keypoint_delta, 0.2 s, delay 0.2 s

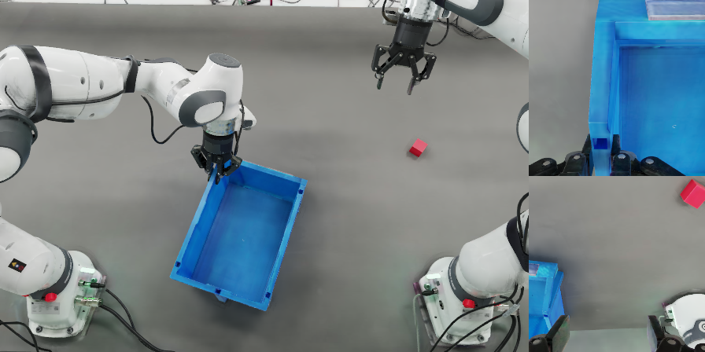R 320 873 612, -13 82 -56, 98 4 -17, 70. L -139 1033 441, -15 91 -39, 95 3 -30, 15. Camera 1174, 0 92 40, 100 0 0

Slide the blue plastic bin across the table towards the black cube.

R453544480488473475486471464 L490496500547500487469500503
